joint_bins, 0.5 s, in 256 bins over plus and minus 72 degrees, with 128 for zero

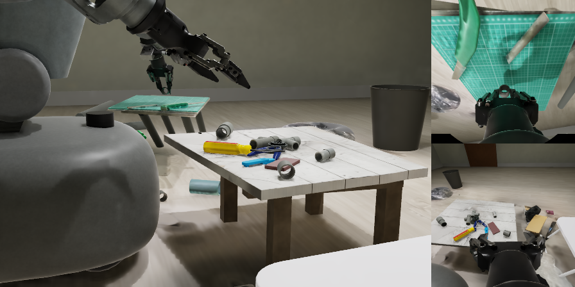R joints -111 78 73 135 16 -35 -42, 295 -337 389, 78 22 -59, 25 -97 -3, 97. L joints 138 3 -66 -84 44 5 40, 370 737 273, 29 53 -80, -87 49 1, 27. Camera 46 -1171 459, 25 95 -19, 97 -26 0

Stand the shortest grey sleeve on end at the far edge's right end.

128 128 128 128 128 128 128 255 125 126 126 124 131 127 133 54
